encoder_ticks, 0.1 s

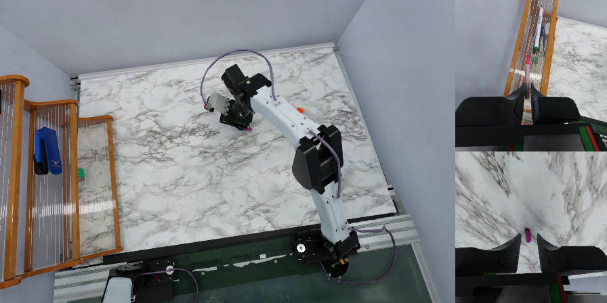R joints 24 140 125 -64 -9 -46, 450 -100 34, 7 23 -97, 94 -34 -1, 38. L joints 70 64 80 -64 46 38, 182 496 316, 83 20 -52, 24 -97 1, 11. Camera 149 -1 766, 27 -4 -96, -16 -99 0
2317,3645,3466,1322,1946,1528,38,2841,2780,2964,1318,2573,2483,11

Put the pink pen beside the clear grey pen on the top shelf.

2316,3658,3446,1335,1949,1527,39,2844,2780,2959,1319,2576,2485,0
